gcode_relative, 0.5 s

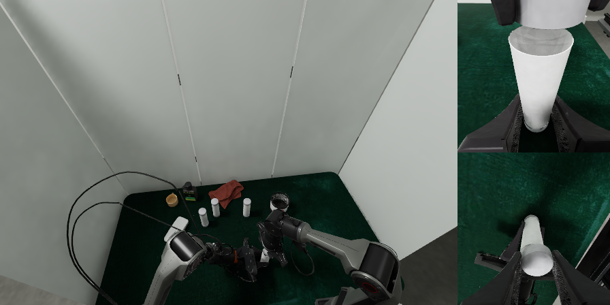R 199 -115 146, -2 0 -100, -93 -36 2, 34. L 200 -105 46, 3 -90 -43, -100 -4 1, 31. Camera -80 37 975, 70 -4 -71, -8 -100 -3

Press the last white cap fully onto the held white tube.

T1 G91 G1 X-0.6 Y2.0 Z-2.3 A-0.3 B0.0 C0.2 S0.0
T2 G91 G1 X0.0 Y0.0 Z0.0 A0.0 B0.0 C0.0 S0.0
